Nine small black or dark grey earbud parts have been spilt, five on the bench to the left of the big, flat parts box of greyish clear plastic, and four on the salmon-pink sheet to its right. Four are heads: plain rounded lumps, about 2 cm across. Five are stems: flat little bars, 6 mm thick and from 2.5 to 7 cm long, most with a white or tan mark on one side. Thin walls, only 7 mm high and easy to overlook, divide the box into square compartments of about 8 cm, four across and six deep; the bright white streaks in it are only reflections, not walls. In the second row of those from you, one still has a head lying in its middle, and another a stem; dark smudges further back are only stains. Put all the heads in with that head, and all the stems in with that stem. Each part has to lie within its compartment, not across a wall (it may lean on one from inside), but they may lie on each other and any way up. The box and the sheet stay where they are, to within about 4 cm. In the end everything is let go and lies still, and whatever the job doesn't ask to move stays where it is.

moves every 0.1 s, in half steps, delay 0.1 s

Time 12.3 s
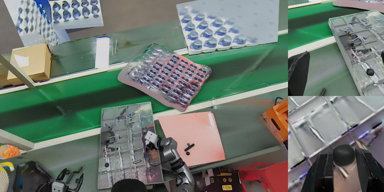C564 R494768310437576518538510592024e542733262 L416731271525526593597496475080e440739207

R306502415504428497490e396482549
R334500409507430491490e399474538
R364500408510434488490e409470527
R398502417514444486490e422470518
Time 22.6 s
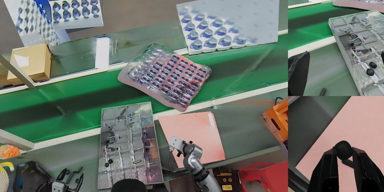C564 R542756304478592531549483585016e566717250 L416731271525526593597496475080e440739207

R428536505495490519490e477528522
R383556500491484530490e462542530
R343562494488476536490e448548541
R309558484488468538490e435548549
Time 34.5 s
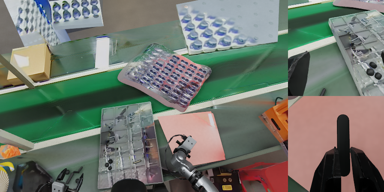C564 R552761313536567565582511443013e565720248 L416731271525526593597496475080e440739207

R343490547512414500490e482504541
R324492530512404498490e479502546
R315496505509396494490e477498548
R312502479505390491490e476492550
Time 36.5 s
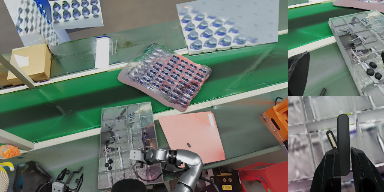C564 R488768289454589505509499600013e548708278 L416731271525526593597496475080e440739207

R495500495
R497500496
hold
hold
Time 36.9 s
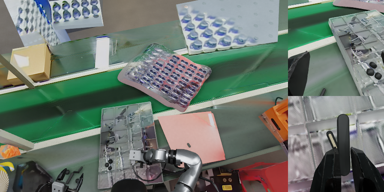C564 R487767289454589504508500600013e547708279 L416731271525526593597496475080e440739207

hold
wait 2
R499510508500486500490
R497520517500472500490
R497532521502474502490
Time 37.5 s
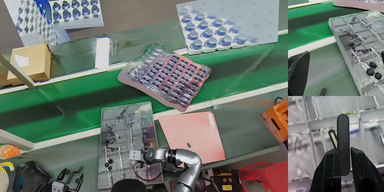C564 R487768289454589500504502600013e547708279 L416731271525526593597496475080e440739207

R500536514504486501490
R501528506
R500518502
R500508502502500500514
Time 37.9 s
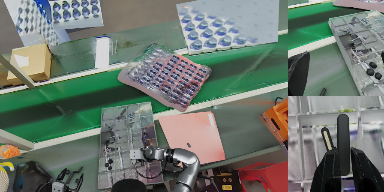C564 R487773291454589497496501600013e545709279 L416731271525526593597496475080e440739207

R500504502500500500509
R500502502500500500506
hold
hold
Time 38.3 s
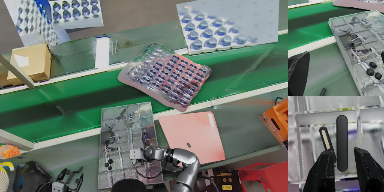C564 R487774291454589497496501600022e545710279 L416731271525526593597496475080e440739207

hold
R498464500497500507500
R498428498490500514500
R511404504481502523507
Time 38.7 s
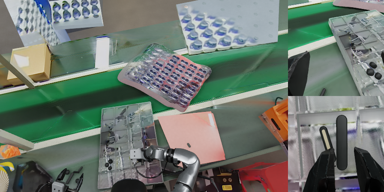C564 R488770292452588496496502600022e547707278 L416731271525526593597496475080e440739207

R519404507473504533507
R513436506480504525505
R496464503490500516500
R491486497497500507500
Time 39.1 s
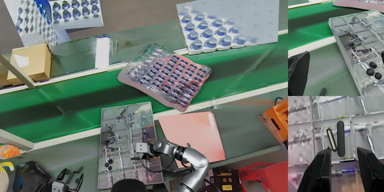C564 R491759292441580487497513599029e553702276 L416731271525526593597496475080e440739207

R496492503
R496492503
R498494502
R498496502
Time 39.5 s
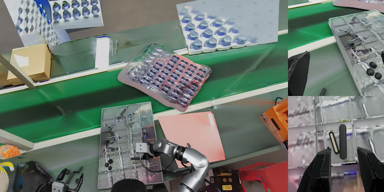C564 R490758292440579487497513599029e553702276 L416731271525526593597496475080e440739207

hold
hold
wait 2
R514506512498508498500e504502497
R549520543497532494500e518506485
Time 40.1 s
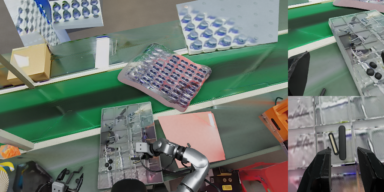C564 R490758292440579488498513599029e554702275 L416731271525526593597496475080e440739207

R608540580494564487500e535510468
R674556600495590479500e547510452
R734562595495606468500e551504441
R772554568496608462500e549496438
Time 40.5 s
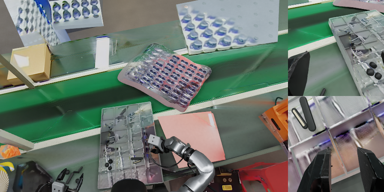C564 R511766304447584507537516591029e559703270 L416731271525526593597496475080e440739207

R775536534498600460500e542488443
R740516507498582464500e531486453
R667502494500556474500e519488469
R586496494500528486500e508492487
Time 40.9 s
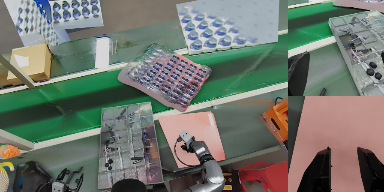C564 R555773309477593527582504557029e566702260 L416731271525527593597496475080e440739207

R534496499499512494500
R516500498
R514502496
R509502494
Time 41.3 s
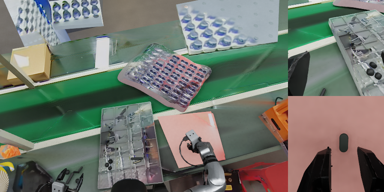C564 R561772309482594529587501550029e567701259 L416731271525527593597496475080e440739207

R509502494
R507502495
R506500497
R504500499
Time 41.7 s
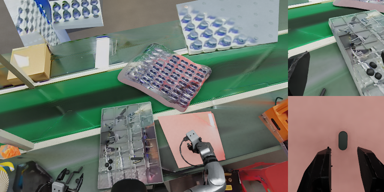C564 R561772309483594529587501550029e567701259 L416731271525527593597496475080e440739207

hold
hold
hold
hold
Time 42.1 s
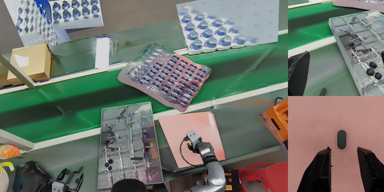C564 R562772309483594529587501549029e567702259 L416731271525527593597496475080e440739207

R495514507
R490528516
R492538513
R501538508
R504530501
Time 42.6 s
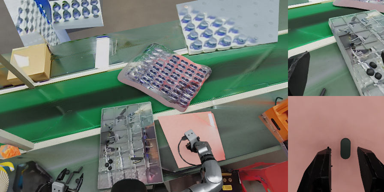C564 R560777311482594528587502549029e565705261 L416731271525527593597496475080e440739207

R504526497
R504514497502500498472
R502508500502500498472
R498504498500500500485
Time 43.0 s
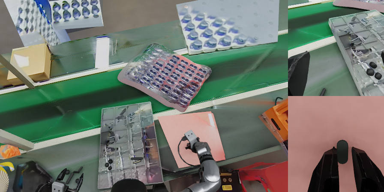C564 R561780311483594529587500549014e564707262 L416731271525527593597496475080e440739207

R495504497498500500490
R495504497498498500490
R495504497498498500490
R497468496496498499490
R495432497491496495490
R469410495487494492490
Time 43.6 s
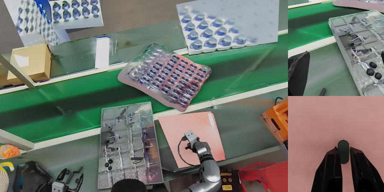C564 R561777311485595528587499549012e565706262 L416731271525527593597496475080e440739207

R440412493482492489490
R447448488485494492490
R478478489489498496490
R497498494
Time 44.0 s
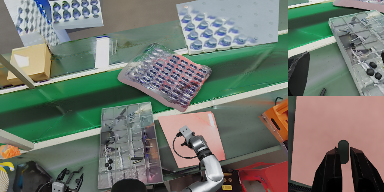C564 R554764310489597520585499553012e565698264 L416731271525527593597496475080e440739207

R498496502
R499494504
R499494504
R499496506
R499496504
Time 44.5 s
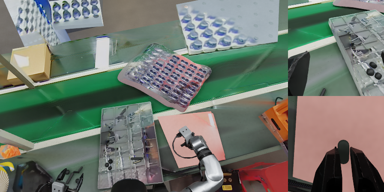C564 R554764310489598518585499553012e564698264 L416731271525527593597496475080e440739207

hold
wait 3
R482506501500492502490e497504505
R429518499499470504490e486516516
R357532492500438510490e471530533
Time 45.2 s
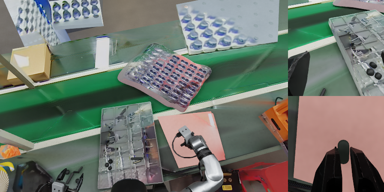C564 R552764310488597519584500555012e563699265 L416731271525527593597496475080e440739207

R291540472502406514490e455542548
R258530445509390519490e443544551
R250512416514382524490e433544549
R275494394515390528490e434536541
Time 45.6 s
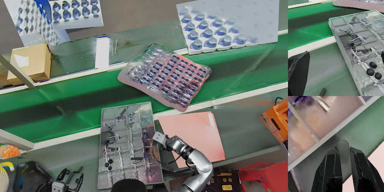C564 R515770304469595509543506590012e556705273 L416731271525527593597496475080e440739207

R321482393514406526490e440528532
R386484417511436519490e458516519
R446492454506466511490e481508507
R483498482503488504490
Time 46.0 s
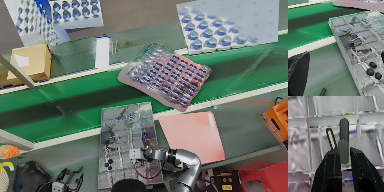C564 R486767289455589495493501600012e547710278 L416731271525527593597496475080e440739207

R493500493
R495500493
R495502493
R495500493
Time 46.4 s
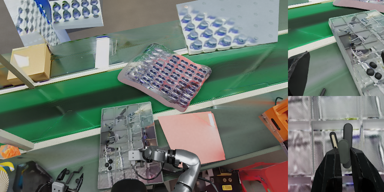C564 R486767288454589496492501600012e546710278 L416731271525527593597496475080e440739207

R497500494
hold
hold
hold
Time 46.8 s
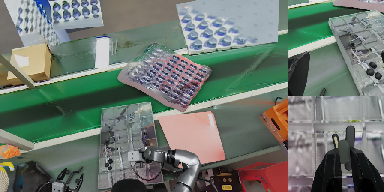C564 R485767288454589495491501600012e546710278 L416731271525527593597496475080e440739207

hold
R500516500
R500530500
R500534500
R500530502
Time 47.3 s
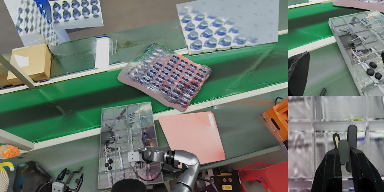C564 R485771287454589495491501600012e545712278 L416731271525527593597496475080e440739207

R500520502
R500514502
R502508500500500500514
R502506498498500500509
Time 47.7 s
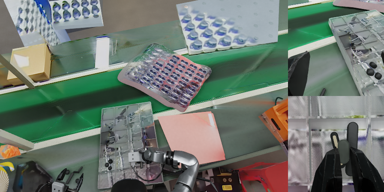C564 R486773288454589495491500600014e545713278 L416731271525527593597496475080e440739207

R500502498498500500506
hold
hold
hold
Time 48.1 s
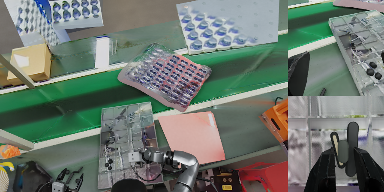C564 R485773288454589495491501600020e545713278 L416731271525527593597496475080e440739207

R500466498
R500430498
R530412522500508512540
R558420544502518524540
R577426563503524532540
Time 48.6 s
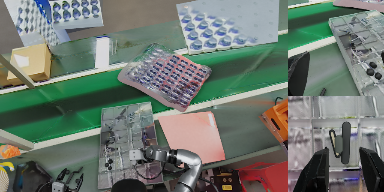C564 R490764291453588498494500600043e549708277 L416731271525527593597496475080e440739207

R564422561506520536527
R566420569506520536515
R570420572508522535505
R573418576508524537500
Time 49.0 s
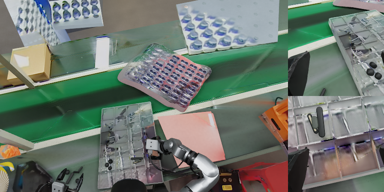C564 R504753301439579507509498600080e562700267 L416731271525527593597496475080e440739207

R577418577508526537500
R577416579508526537500
R582416580508526535500
R587416579510528535500
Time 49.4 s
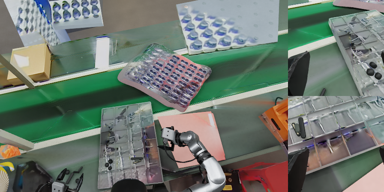C564 R519739314425563519524500597080e566698262 L416731271525527593597496475080e440739207

R591416579508530535500
R559440553508520525500
R531464530504512514500
R511480508503504506500
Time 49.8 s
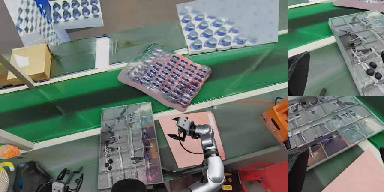C564 R529731323420553529535501594080e565698263 L416731271525527593597496475080e440739207

R503484506
R503486506
R503486506
R503490506
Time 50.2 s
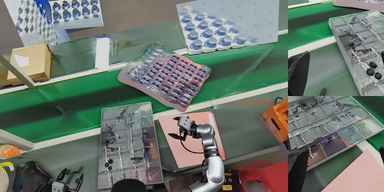C564 R530730324420552530536501593080e565698263 L416731271525527593597496475080e440739207

R503494504
R502496502
hold
hold
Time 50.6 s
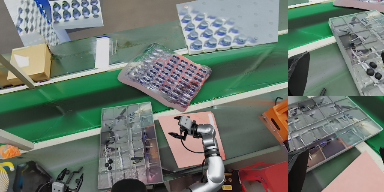C564 R530729324420551531536501593080e565698263 L416731271525527593597496475080e439739207

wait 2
L490514500492496501500e493494493
L463548496472490502500e478476477
L431596485446480506500e460452462
L412630465427474514500e448434456
L413636447426474518500e456434462
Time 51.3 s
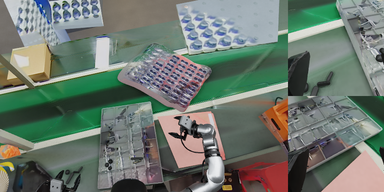C564 R530729324420551531536501593080e565698263 L409741269517546587598495483080e435734203

L435604449444482515500e468452479
L465556469471490509500e485478492
L484520488490496504500
L491502495
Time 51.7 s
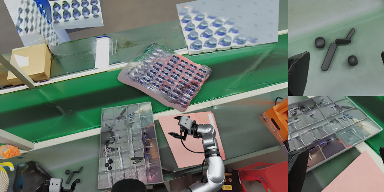C564 R530729324420551531536501593080e565698263 L400757263506571570600498493080e430726199

L491498497
L493498497
L493498497
L493498497
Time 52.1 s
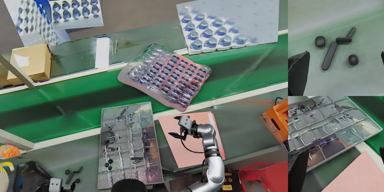C564 R530729324420551531536501593080e565698263 L400758262506571570600498493080e430726199

L494498499
L496498499
hold
hold
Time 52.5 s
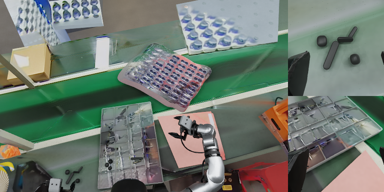C564 R530729324420551531536501593080e565698263 L399758262505571570600499494080e430726199

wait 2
L506520497498494500500e512508498
L522564497498484500500e540526494
L547598501500476500500e564540494
L554588508502482500500e560536497
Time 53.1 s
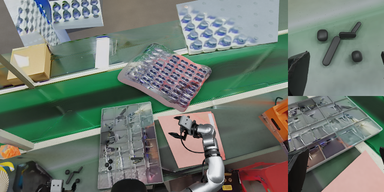C564 R530729324420551531536501593080e565698263 L400764261499572569600499502080e433728198

L538546512502494500500e533520501
L518514513
L510502511
L509502507
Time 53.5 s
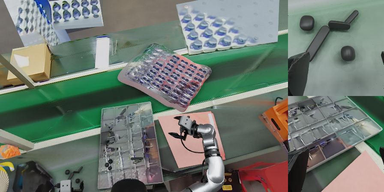C564 R530729324420551531536501593080e565698263 L404772261494572569600500509080e440732197

L509502507
L509502507
L507500505
L505500503
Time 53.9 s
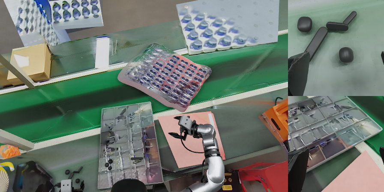C564 R530729324420551531536501593080e565698263 L405772262495572570600499508080e440732198

hold
hold
hold
hold
L500504500500496500460
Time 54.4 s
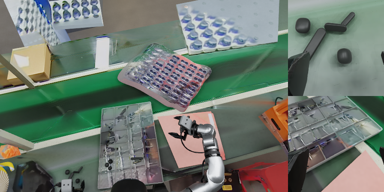C564 R530729324420551531536501593080e565698263 L406772262496571570600499507080e440732198

L500508502498492500460
L501510504498490500468
L501510504498490500487
L500508502500492500500
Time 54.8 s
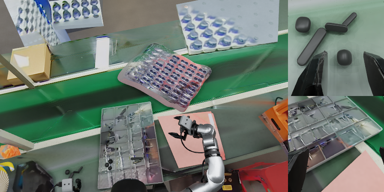C564 R530729324420551531536501593080e565698263 L406774263492572569599499512036e441733199

L500508502500492500500
L499510504500492500500
L501510504498490500500
L501512504498490500500
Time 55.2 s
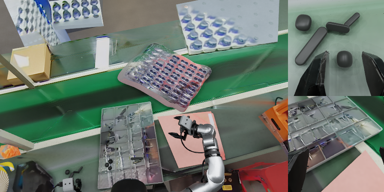C564 R530729324420551531536501593080e565698263 L406775264488571569598499518036e442735199

L502510502498492500500
L500508502
L500510500
L500512500
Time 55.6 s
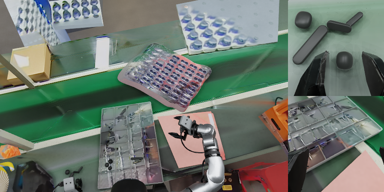C564 R530729324420551531536501593080e565698263 L406776264486572568598499521036e443736200

L500514498
L502514500
L502512500
L502512500
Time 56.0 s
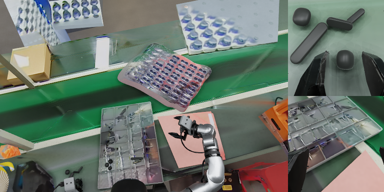C564 R530729324420551531536501593080e565698263 L406778264486572568598499521036e444736201

L500512500
L500512500
L500512500
L500512500
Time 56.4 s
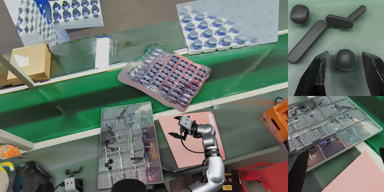C564 R530729324420551531536501593080e565698263 L406780264486572568598500521036e444736201

L502512500
L502514498
L500500500500500500500
L500500500
